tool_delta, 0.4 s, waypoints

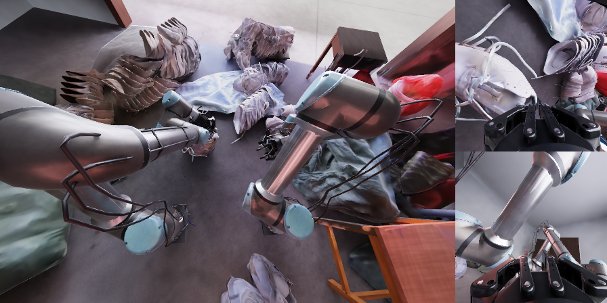R 174 574 212, -65 -55 -53, -43 -32 85, 36. L -57 716 399, 56 83 -4, 76 -49 43, 9. Camera 953, 3 93 36, 100 -3 0

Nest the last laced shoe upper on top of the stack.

R500500500500500500501 L500498492500500500515
